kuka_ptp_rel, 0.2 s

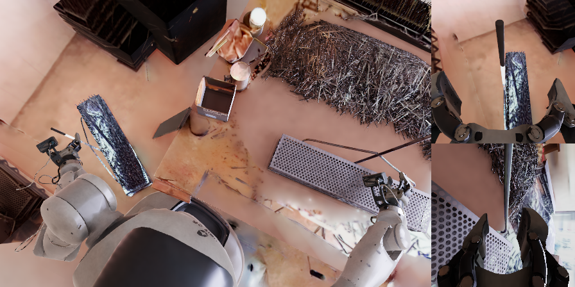R joints -53 -54 63 -49 -117 -21 -7, 683 -392 173, 89 17 -42, 45 -39 80, 42. L joints -52 83 57 -61 37 7 24, 1 687 -8, 29 86 -41, 95 -30 5, 125. Camera 175 5 1265, 17 15 -97, 65 -76 0

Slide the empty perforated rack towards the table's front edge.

R: PTP_REL {A1 5.06, A2 -3.32, A3 -2.14, A4 8.99, A5 -2.32, A6 2.04, A7 -3.32}
R: GRIP(40.8)
L: PTP_REL {A1 5.22, A2 3.20, A3 -0.12, A4 -9.74, A5 0.08, A6 3.06, A7 -2.02}
L: GRIP(126.2)
